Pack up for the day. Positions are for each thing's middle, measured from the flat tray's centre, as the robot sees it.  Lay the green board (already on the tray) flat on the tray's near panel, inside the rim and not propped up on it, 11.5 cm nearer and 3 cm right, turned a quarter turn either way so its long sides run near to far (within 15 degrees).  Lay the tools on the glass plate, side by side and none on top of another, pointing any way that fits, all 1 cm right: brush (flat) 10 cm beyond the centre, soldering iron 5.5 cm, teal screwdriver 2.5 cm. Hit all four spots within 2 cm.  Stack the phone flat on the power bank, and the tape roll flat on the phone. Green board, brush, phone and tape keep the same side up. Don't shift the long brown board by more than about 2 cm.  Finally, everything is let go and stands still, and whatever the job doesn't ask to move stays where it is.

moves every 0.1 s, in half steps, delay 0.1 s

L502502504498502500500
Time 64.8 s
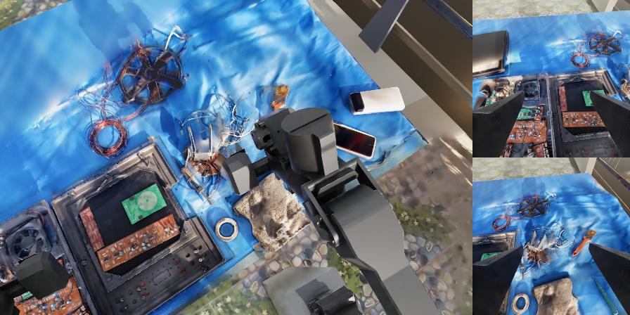C570 R511627301461563568587501549087 L410630248465567566589501545087

L503508514492508503500
L507516531481518506500
L512526545473528509500
L518538558467536511500
L525550567463544512500
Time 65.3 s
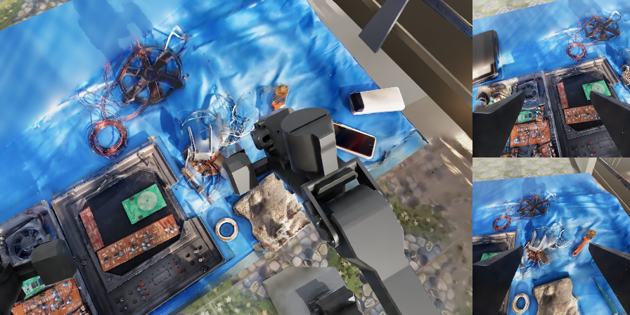C570 R511627301461563568587501549087 L413636256474576559596512527086

L533560574459552512500
L539570574454558514500
L545582573454562514500
L551592569455564512500
L556596562457564510500
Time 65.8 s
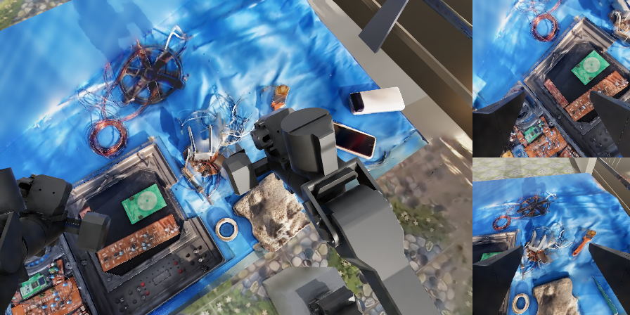C570 R511627301461563568587501549087 L422654274490593535593521470086

L559600552459564508500
L562596540463562504500
L557592530466558503500
L552582521470550501500
L545568515476542502500
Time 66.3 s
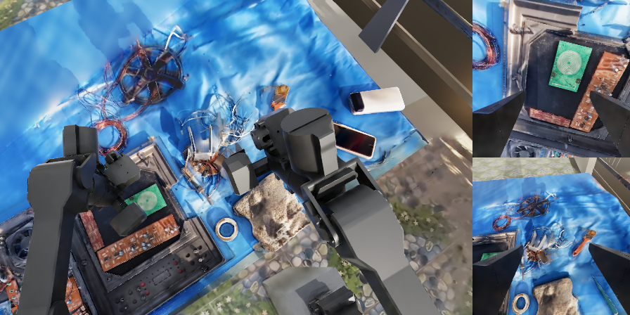C570 R511627301461563568587501549087 L437678283499600506563506423086

L533552507484530500500
L518528504492518501500
L506512501496508500500
hold
hold
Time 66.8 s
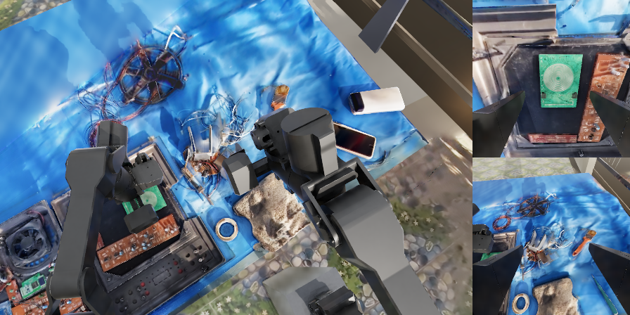C570 R511627301461563568587501549087 L441685283499600498551499414086

hold
hold
L504510500500498500494
L506520497500498500494
L507526495
L507524495
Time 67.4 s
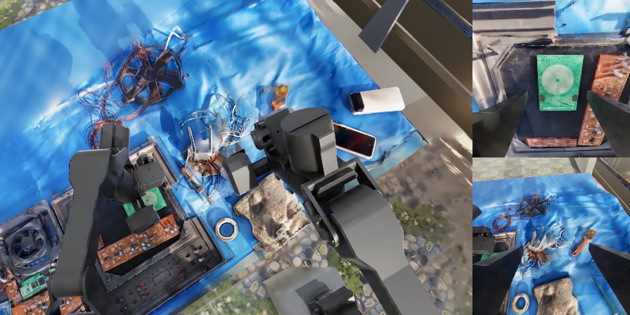C570 R511627301461563568587501549087 L442688283499600498552499414082

L506522499
L502524500
L500514502
L502512500
L500512500
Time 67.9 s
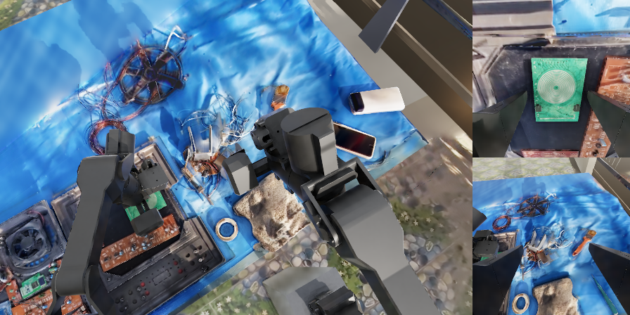C570 R511627301461563568587501549087 L442693283499600498552499414080

L500512500
L500510498
L500506498500500500463
L502504498500500500463
L502500500500500500478
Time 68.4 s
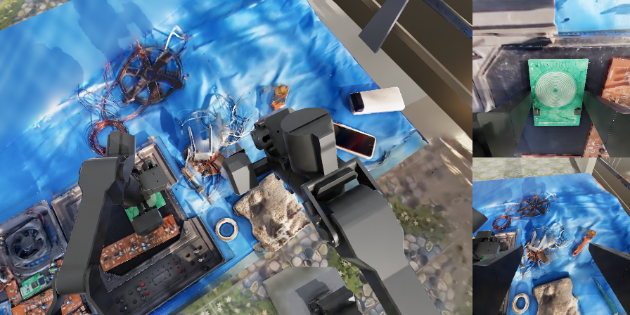C570 R511627301461563568587501549087 L442694283499600500552500414061

L502502498498500500484
L500502498498500500484
L500502500500500500484
L500496500
L500490498
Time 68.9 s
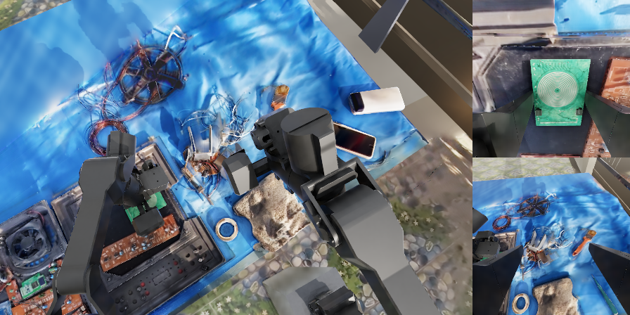C570 R511627301461563568587501549087 L442694283499600499552500415061

L500480498
L500474502
L500472502
L500472502
L500474500
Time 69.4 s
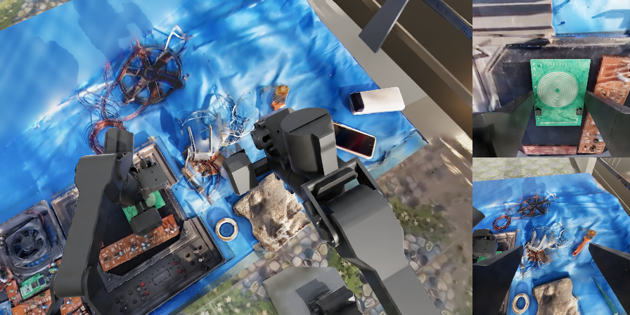C570 R511627301461563568587501549087 L442689282499600498552499415061

L502472500
L500482500
L500490502
L500494502
hold
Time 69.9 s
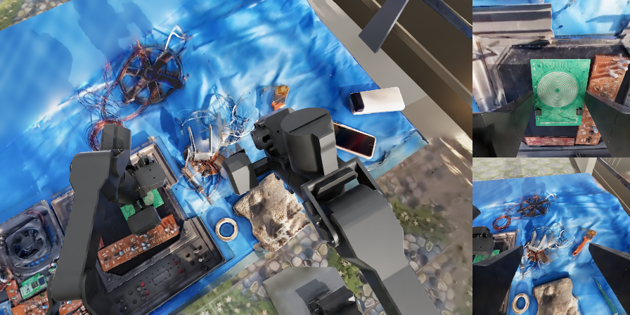C570 R511627301461563568587501549087 L442686282499600498552499415061

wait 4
L502498498500494500490
L507496495500488500490
L511496489500482500490
L512498483500476498490
L514496481500470498490
